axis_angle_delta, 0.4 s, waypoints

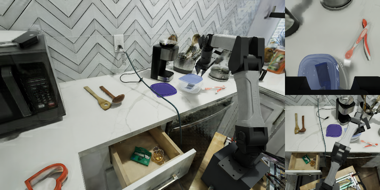R 459 -251 124, 24 -50 -83, -97 -21 -16, 26. Camera -73 503 474, 72 -44 -53, -49 -87 5

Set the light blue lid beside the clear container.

position: -0.2 -0.1 -3.4; rotation: 0.31 0.95 -0.10 4.2; gripper: 2.7
